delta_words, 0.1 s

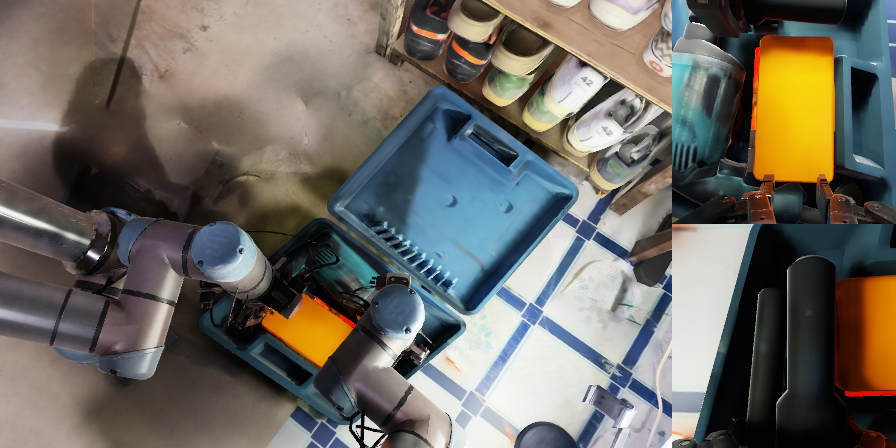R 107 1065 79, 7 100 -5, -79 9 61, 75. L -115 998 145, 12 99 -7, -57 1 -82, 37. Camera 1129, 0 96 28, 100 0 0

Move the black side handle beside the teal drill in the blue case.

R down 30 tipaway 0 close 40 L right 0 close 1
